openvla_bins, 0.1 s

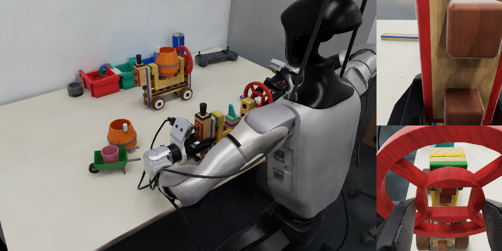R 215 -79 950, -78 54 -31, -58 -46 67, 48. L 53 32 874, 80 -35 49, 61 46 -65, 31. Camera 625, 0 -82 -57

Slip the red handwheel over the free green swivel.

128 128 128 128 128 128 14 128 128 128 128 128 128 0
